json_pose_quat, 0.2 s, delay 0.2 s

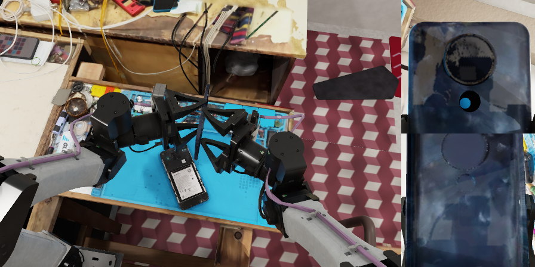R 310 -8 196, 48 86 -16, -32 0 -95, 90. L 339 15 188, 46 -87 -15, 30 0 95, 76. Camera 53 -37 798, 37 6 -93, 16 -99 0
{"right": {"position": [0.310, -0.008, 0.196], "rotation": [0.644, -0.704, 0.291, -0.072], "gripper": 0.090}, "left": {"position": [0.339, 0.015, 0.188], "rotation": [0.648, 0.705, 0.279, 0.071], "gripper": 0.076}}

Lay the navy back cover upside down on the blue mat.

{"right": {"position": [0.303, 0.000, 0.198], "rotation": [0.648, -0.705, 0.280, -0.065]}, "left": {"gripper": 0.072}}
